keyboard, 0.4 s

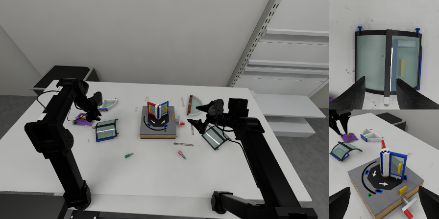R 152 485 381, -76 39 52, 57 1 82, 87. L -351 621 453, 27 96 5, 31 -4 -95, 37. Camera 739, 3 77 64, 100 -3 0

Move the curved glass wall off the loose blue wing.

L> d6 f4 s3 k1 e2 j1 x1
